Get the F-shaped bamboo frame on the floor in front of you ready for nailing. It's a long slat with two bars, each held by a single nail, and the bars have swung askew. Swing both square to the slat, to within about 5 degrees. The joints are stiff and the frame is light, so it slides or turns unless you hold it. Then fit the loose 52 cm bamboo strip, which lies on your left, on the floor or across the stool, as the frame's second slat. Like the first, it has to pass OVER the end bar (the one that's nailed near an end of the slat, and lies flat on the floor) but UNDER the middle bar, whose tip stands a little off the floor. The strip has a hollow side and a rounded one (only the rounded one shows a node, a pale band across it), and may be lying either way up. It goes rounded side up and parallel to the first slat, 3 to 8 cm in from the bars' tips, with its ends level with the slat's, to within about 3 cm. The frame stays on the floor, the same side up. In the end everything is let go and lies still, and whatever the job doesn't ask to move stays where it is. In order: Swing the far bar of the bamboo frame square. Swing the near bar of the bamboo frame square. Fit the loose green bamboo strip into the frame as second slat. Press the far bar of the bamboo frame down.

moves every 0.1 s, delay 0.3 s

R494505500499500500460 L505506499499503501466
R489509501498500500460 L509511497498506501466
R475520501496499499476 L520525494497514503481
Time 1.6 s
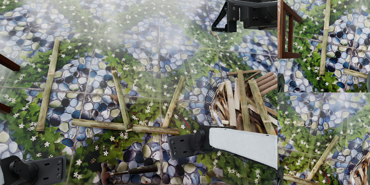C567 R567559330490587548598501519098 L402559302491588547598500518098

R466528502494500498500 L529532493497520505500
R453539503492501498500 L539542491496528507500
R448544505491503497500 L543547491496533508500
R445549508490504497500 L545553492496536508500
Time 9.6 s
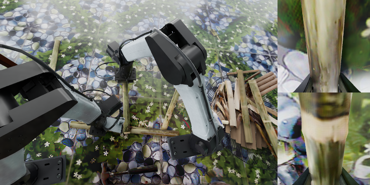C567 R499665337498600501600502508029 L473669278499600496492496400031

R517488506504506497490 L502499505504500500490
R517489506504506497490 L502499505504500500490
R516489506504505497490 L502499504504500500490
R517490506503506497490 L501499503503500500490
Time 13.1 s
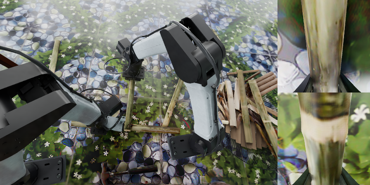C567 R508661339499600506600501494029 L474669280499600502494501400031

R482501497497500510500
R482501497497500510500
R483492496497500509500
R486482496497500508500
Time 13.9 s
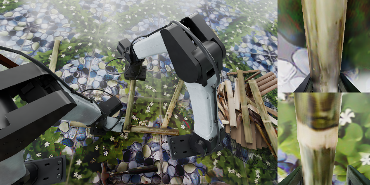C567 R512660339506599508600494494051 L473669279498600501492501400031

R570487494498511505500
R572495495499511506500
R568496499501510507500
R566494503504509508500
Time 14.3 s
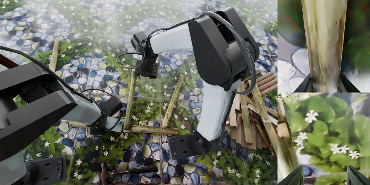C567 R527651338506600507599496484051 L473669279498600501493501400031

R562493507505507508500
R560493507505506508500
R544493507505503507500
R529493507505501507500
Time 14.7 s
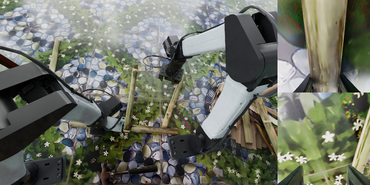C567 R555652335506600502594495467051 L473669279498600501493501400031

R508493507505498506500
R495493508505496506500
R490493507505497506500
R490492507504498505500
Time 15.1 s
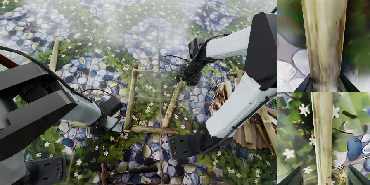C567 R574653334505600503591496458051 L474669279498600501493501400031

R490492507504498505500
R490492507504498505500
R491493506504499505500
R493495504502499503500
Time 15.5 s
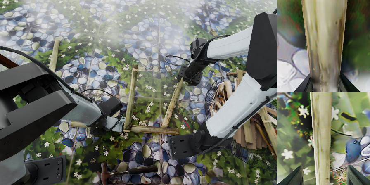C567 R574653335504600503591498460051 L474669279498600501493501400031

R496499501
R498501500
hold
hold
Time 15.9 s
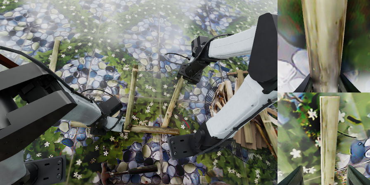C567 R573650336501600507592502461051 L474669279498600501493501400031

hold
R503507497
R505513495
R506527493
R507539491499501500500
R507544493
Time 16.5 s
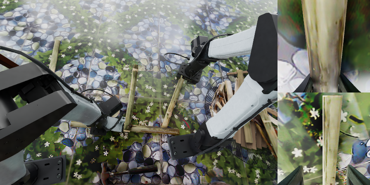C567 R572651337500600507592503461051 L474669279498600501493501400031

R506540497
R504530504
R503523505
R503517503
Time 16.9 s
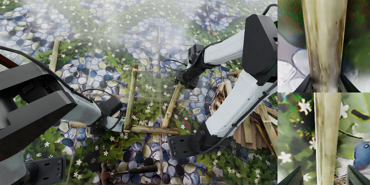C567 R573661333500600505592502461051 L474669279498600501493501400031

R503514500
R502511498
R502509496
R502508495
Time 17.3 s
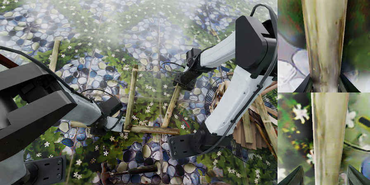C567 R573666335500600507592503461051 L474669279498600501493501400031

R502507494
R502508494
R502507494
R502504496
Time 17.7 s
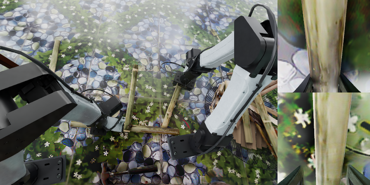C567 R573667336500600509592503462051 L474669279498600501493501400031

R501501498
hold
hold
hold
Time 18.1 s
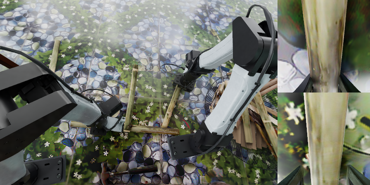C567 R574669334500600507592503461051 L474669279498600501493501400031

R500500500500500500460
R500499500500500500460
R500499500500500500467
R500499500500500500474
R500500500500500500474
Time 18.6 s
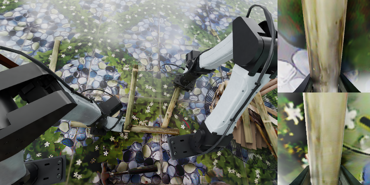C567 R574669334500600507592503461030 L474669279498600501493501400031

R500500500500500500474
R497499501500499500490
R495499502500498500490
R488499505500495499490
R483498507500492499490
R474498509500488499490
R469498512500486499490
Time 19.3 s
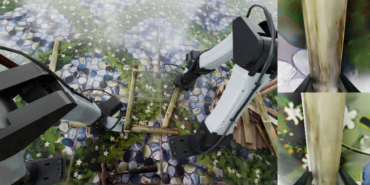C567 R574669334500600507592503461027 L474669279498600501493501400031

R477499509500489500490
R478499508500490500490
R480499506500491500490
R478499507499490500490
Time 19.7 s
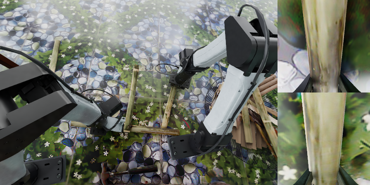C567 R568669336501600507595501470027 L474669279499600501492501400031

R480500506499491500490
R484500505499492500490
R486500503499494501490
R486500503499494501490
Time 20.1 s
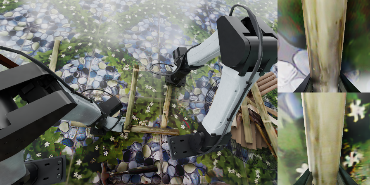C567 R561668338501600507598500480027 L474669279498600501492501400031

R486500503499493500490
R487500502499494501490
R487500502499494501490
R487500502499494501490
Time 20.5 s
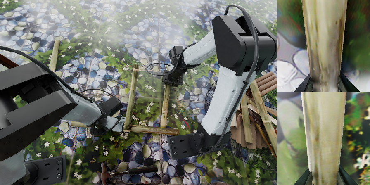C567 R558668339501600507599500484027 L474669279498600501493501400031

R488500502499494501490
R490500501499495501490
R493500501499496501490
R494500501499497501490
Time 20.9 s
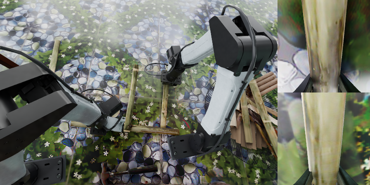C567 R557668339502600507599499487027 L474669279499600501493501400031

R494500501499497501490
R494500501499497501490
R494500501499497501490
R496500500
R497500499
R498500498
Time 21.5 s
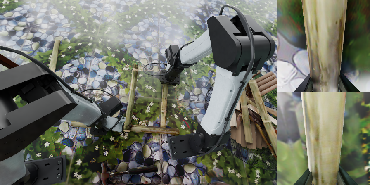C567 R555668339502600507599499489027 L474669279499600501493501400031

R499500498
R499500498
R499500498
R499500498
R499500498
R499500498
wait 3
L499498501
L499496501
R499500499500499501530 L500496501501501500526
R499500499500500501530 L500496500501501500526
R500500500500501500525 L500496500501501500523
R506500504502504496500 L499496501
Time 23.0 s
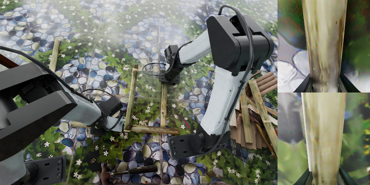C567 R554669339501600507600500491029 L474669279499600501494501400031

R508500506503505495500 L499496501
R507500506503505495500 L499496502
R506493505503504496500 L499489501
R505486505503503497500 L497483500
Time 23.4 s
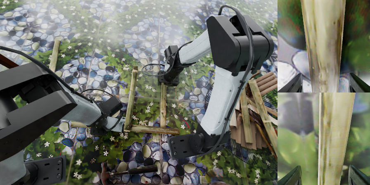C567 R552669338496600504600504495056 L474669279499600501493501400055

R501470506502502499500 L491474502500496501500
R498455507 L484469504500492501500
R491438513502501499514 L469469509501483500500
R486428518502501499514 L457473513501476499500
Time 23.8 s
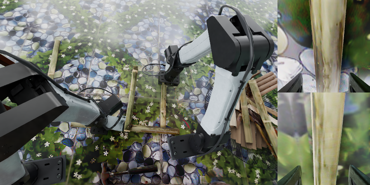C567 R553668338499600504600501493056 L475666280501600502493502400055

R479424522501500499508 L443484519502466498500
R476425520 L438493524503460496500
R476429518496501498500 L435499528504456494500
R476430515495501498500 L438500532506455493500
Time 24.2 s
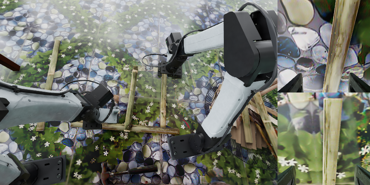C567 R550651344499600508600502493069 L467654285504600507510506401055

R480438511495501498500 L441498538508456491500
R484450506494501497500 L443497540510456491500
R491470498492501497500 L442498540510456491500
R495483495491502496500 L442498541510456491500
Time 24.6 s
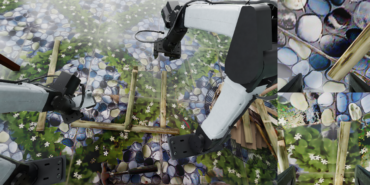C567 R540627355497599512600503495069 L444653293504599511554507416055

R500492492493502497500 L441498543510455491500
R501496494495501498500 L440499545510455491500
R502499495497501498500 L445499541509459492500
L450500536508462492500
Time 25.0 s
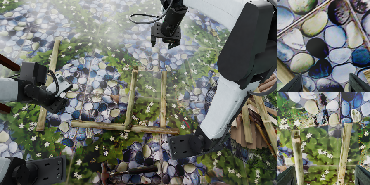C567 R536615358498600509600502495069 L424653303504598521587507452055

R499498502 L464501528506471494500
R499498503 L474502521505477495500
R499498503 L486503514503486497500
L492504509502491498500
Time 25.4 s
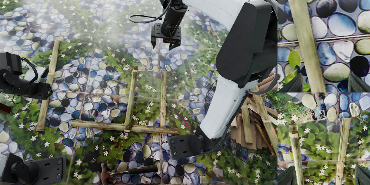C567 R536615356500600505600501494069 L407652314500596530600503491055

L495504508501495499500
L495504507501496499500
L495504507501497500500
L495504506
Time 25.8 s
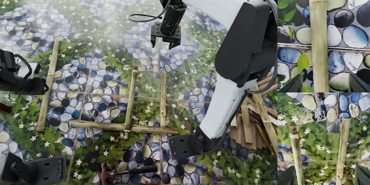C567 R536614357500600506600500494069 L403651317498595531600500505055

L496503505
L496501505
L497500503
L498500502
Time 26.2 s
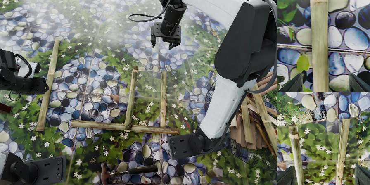C567 R536614357500600505600500494069 L403652317498595531600500506055

hold
hold
hold
L499505503
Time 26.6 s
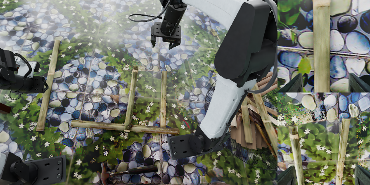C567 R536614357500600506600500494069 L402652319498595532600500508055

L498511507
L497523511
L497532512500501500500
L498534509
L499531507
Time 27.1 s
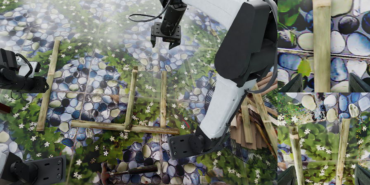C567 R536614357500600506600500494069 L401655320498595532600499508055

L499521506503501501500
L499515507504501502500
L499509507503501501500
L500506505
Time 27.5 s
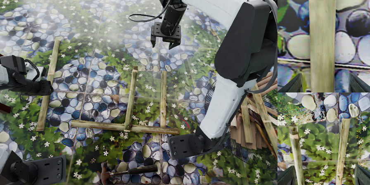C567 R536614357500600506600500494069 L401667321499596529600499508055

L501504503
L502504499
L502504497
L503504497
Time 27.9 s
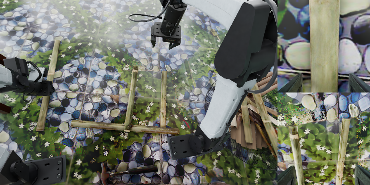C567 R536614357500600506600500494070 L400669323498595532600500508055

L503504496
L503504496
L503504496
L503504496
L503504496
L503504496
L502504496
L502504496
L503504496
L503501496
L502499496
L502499496499500500460
L502499496499501500460
L503499496499501499462
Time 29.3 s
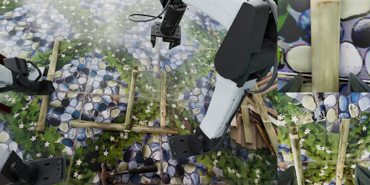C567 R536614357500600506600500494070 L400669323498594533600500508055

L501499495499500500471
L502499495499500500471
L502499495499501500471
L501495495
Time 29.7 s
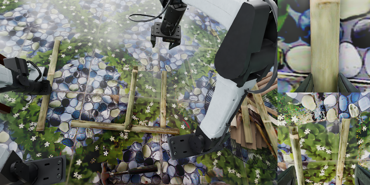C567 R536614357500600506600500494070 L400669324498594533600500508030

L501491495
L504483497498503500490
L506475499498506500490
L510469506499513500490
L514466514500520500490
L522468526502529500490
L527470534504536500490
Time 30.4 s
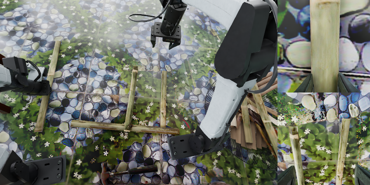C567 R536614357500600506600500494070 L401668322498595532600500506030

L531473535504541499490
L532477533503543499490
L530485528501545498490
L529493522499545498490
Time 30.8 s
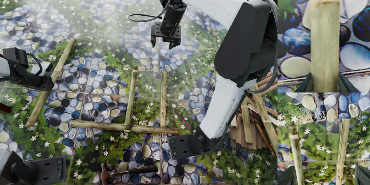C567 R536614357500600506600500494070 L406661328506595530598500479030

L525500516498546498490
L521501515498546498490
L518502515498546497490
L515502515499547497490
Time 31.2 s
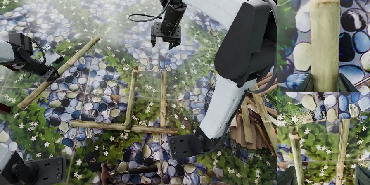C567 R536614357500600506600500494070 L413658339518595527581501442030

L515503512498547497490
L516503510498547496490
L516502506497543496490
L516500503496539496490
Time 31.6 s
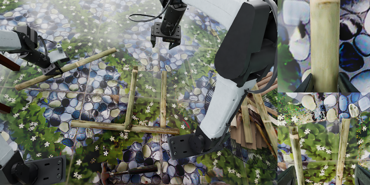C567 R536614357500600506600500494070 L415661348526595517549502413030

L514498497496530496490
L513496494496523495490
L511494490495515496490
L510493491496509496490
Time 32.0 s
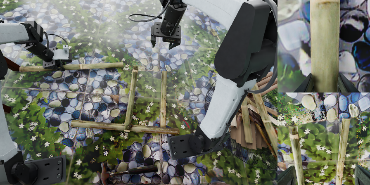C567 R536614357500600506600500494070 L416664354530595507516502401030

L509492492497505496490
L509492494497503496490
L509493495498502496490
L508493496498502496490
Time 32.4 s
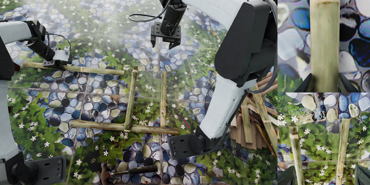C567 R536614357500600506600500494070 L417665354531595500498500400030

L508493498499501497490
L506494499
L504496500
L501496501
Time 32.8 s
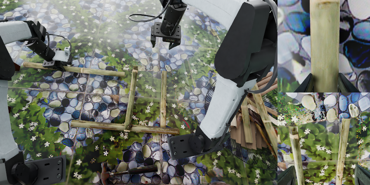C567 R536614357500600506600500494070 L418664353532595497496499400030

L499497501
L498497502
L498497502
L498497502
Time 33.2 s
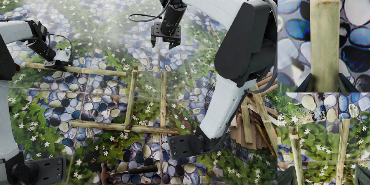C567 R536614357500600506600500494070 L420664352534594496495498400030

L498497502
L498497502
L498497502
L499497502
L499497501
L500499502
L500500502
L503504502
L504508502
L509510502
L515512501
L523512499
L527511497
L530508497
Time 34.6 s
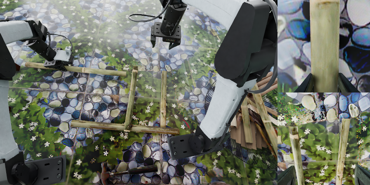C567 R536614357500600506600500494070 L420664353534594497495499400030

L530504499
L533500501
L536497504502499500490
L540496505
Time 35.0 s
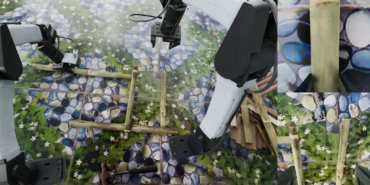C567 R536614357500600506600500494070 L428667351534594495494497400030

L544497504502499499490
L546498501502498498490
L546498501502497498490
L545497501502497498490
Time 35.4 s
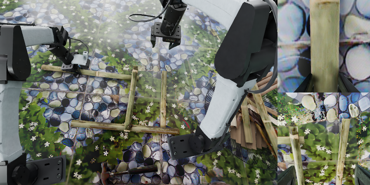C567 R536614357500600506600500494070 L440667351533594494492497400030

L545496504502497498490
L544496504502497498490
L543497504502497498490
L541497506503497499490
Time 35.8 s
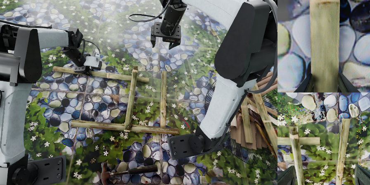C567 R536614357500600506600500494070 L454668349534594494492496400030

L540497507503497499490
L539498508503497499490
L538500507502497499490
L537504504501497499490
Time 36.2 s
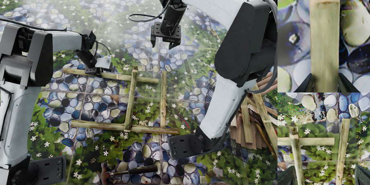C567 R536614357500600506600500494070 L467667348534594493492496400030

L536509501
L534515497
L533519495498498501490
L526521494497498501490
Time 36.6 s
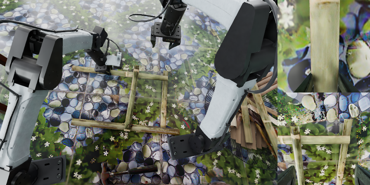C567 R536614357500600506600500494070 L479663351536593497493500400030

L519521495498498502490
L510520496498498502490
L504520497498498502490
L501519498
